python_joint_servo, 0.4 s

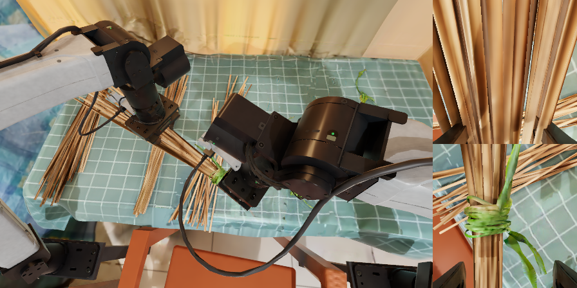R joints 64 105 95 -63 3 8, 184 -32 162, 17 25 -95, 83 -55 0, 66. L joints -40 115 103 -79 0 -97, 292 160 122, -2 2 -100, 85 -53 -3, 43. Camera 61 -6 564, 43 6 -90, 7 -100 -4
right.servo_j([1.126, 1.838, 1.666, -1.100, 0.044, 0.132])
right.gripper.move(0.066)
left.servo_j([-0.693, 2.016, 1.796, -1.382, -0.002, -1.700])
left.gripper.move(0.043)

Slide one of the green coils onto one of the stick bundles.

right.servo_j([1.039, 1.681, 1.468, -1.068, -0.008, -0.039])
left.servo_j([-0.518, 1.900, 1.657, -1.333, -0.005, -1.168])
left.gripper.move(0.000)
